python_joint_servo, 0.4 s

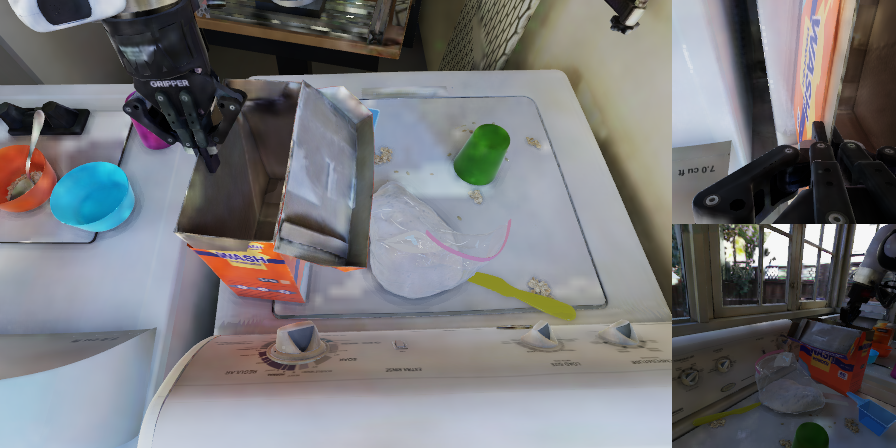R joints 7 19 2 -103 7 138 -4, 698 124 196, 25 13 -96, -15 98 10, 4. Camera 917 332 547, -44 -11 -89, -23 97 0
arm.servo_j([0.121, 0.339, 0.036, -1.797, 0.128, 2.417, -0.071])
arm.gripper.move(0.004)

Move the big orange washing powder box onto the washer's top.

arm.servo_j([0.121, 0.361, 0.037, -1.791, 0.129, 2.432, -0.073])
arm.gripper.move(0.000)
